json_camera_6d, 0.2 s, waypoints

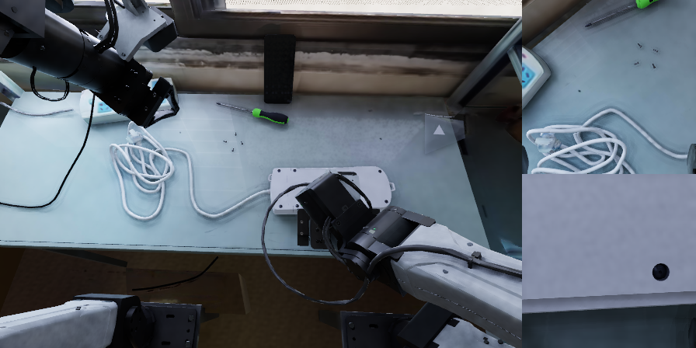R 142 97 543, 7 3 100, 100 0 -7, 98. L -171 -127 418, 24 0 97, 78 60 -19, 91. Camera 554, -2 -42 -91
{"right": {"position": [0.142, 0.097, 0.543], "rotation": [-0.003, -1.000, 0.025, 0.997, -0.005, -0.074], "gripper": 0.098}, "left": {"position": [-0.171, -0.127, 0.418], "rotation": [0.584, -0.800, -0.140, 0.776, 0.601, -0.192], "gripper": 0.091}}

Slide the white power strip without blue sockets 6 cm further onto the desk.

{"right": {"position": [0.132, 0.062, 0.548], "rotation": [-0.014, -1.000, -0.001, 0.999, -0.014, -0.033], "gripper": 0.098}, "left": {"position": [-0.138, -0.142, 0.446], "rotation": [0.726, -0.639, -0.254, 0.597, 0.769, -0.228], "gripper": 0.080}}
